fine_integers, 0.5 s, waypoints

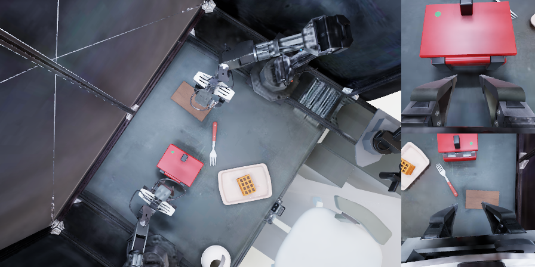R 172 -193 164, -3 49 -87, 100 3 -1, 62. L 124 171 72, 4 -63 -78, -100 -2 -3, 34. Camera 81 -21 1182, 4 -6 -100, -83 -55 -1
17232,-19314,16389,-19084,-19498,-4795,6187,12368,17091,7243,18508,-18367,6860,3369

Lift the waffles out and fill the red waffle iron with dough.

17245,-19335,16393,-19093,-19495,-4803,6280,12267,16537,3701,18552,-17654,6942,3354
